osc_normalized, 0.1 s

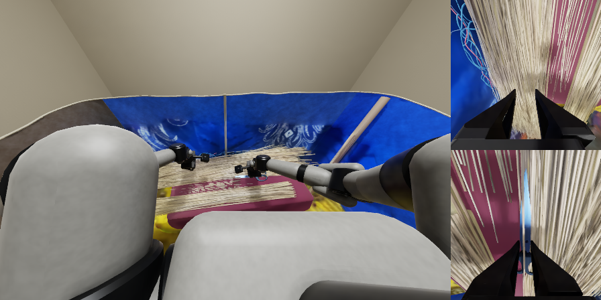R 496 -103 21, 11 1 -99, 99 9 11, 19. L 499 253 104, 16 2 -99, -98 -8 -17, 34. Base. Camera 63 58 697, 69 0 -72, 0 -100 0

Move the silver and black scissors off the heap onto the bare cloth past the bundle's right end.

[0.004, 0.007, 0.003, 0.000, 0.000, 0.000, 0.27, -0.036, 0.063, -0.063, 0.001, 0.020, 0.013, 0.25, 0.000, 0.000, 0.000]
